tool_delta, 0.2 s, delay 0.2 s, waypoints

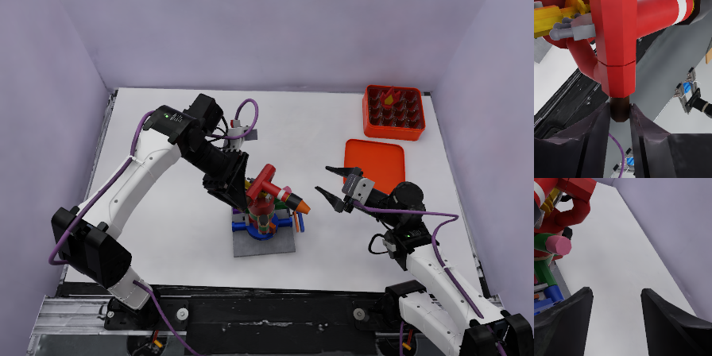R 138 729 430, -86 0 51, 44 -51 74, 43. L -55 708 360, 65 74 -16, 64 -65 -41, 17. Camera 965, 0 86 51, 100 0 0

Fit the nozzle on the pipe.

R510476499500494459499 L501498499501500501483
